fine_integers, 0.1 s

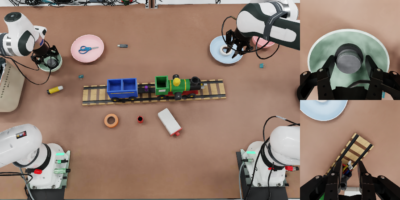R 444 -362 242, -10 6 -99, -80 -60 5, 32. L 536 593 39, 0 0 -100, 52 -85 0, 65. Camera -94 16 1035, 36 1 -93, -1 -100 -1
44352,-36241,24170,-28002,14019,1851,3221,53639,59258,3920,-30201,-8550,19,6479

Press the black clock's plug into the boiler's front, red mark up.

44354,-36253,24169,-28002,14025,1844,3242,53372,59234,4242,-30174,-8538,-2,6460
